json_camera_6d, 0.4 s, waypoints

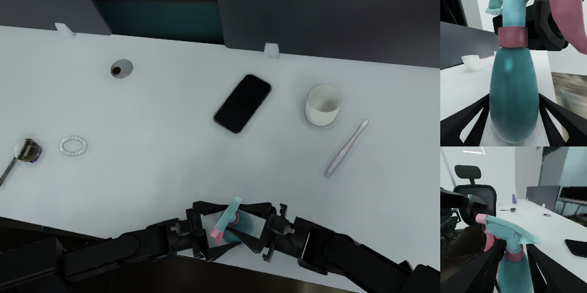R 26 137 677, -92 -29 28, 37 -87 32, 42. L 26 172 771, 97 -23 -1, 21 90 -39, 77. Camera 830, -12 -38 -92
{"right": {"position": [0.026, 0.137, 0.677], "rotation": [-0.149, -0.402, -0.904, 0.374, -0.869, 0.324], "gripper": 0.042}, "left": {"position": [0.026, 0.172, 0.771], "rotation": [-0.100, -0.379, -0.920, 0.208, 0.896, -0.392], "gripper": 0.077}}

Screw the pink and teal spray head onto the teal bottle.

{"right": {"position": [0.083, 0.151, 0.661], "rotation": [-0.176, -0.415, -0.893, 0.388, -0.863, 0.324], "gripper": 0.044}, "left": {"position": [0.025, 0.173, 0.775], "rotation": [-0.087, -0.387, -0.918, 0.214, 0.893, -0.396], "gripper": 0.100}}
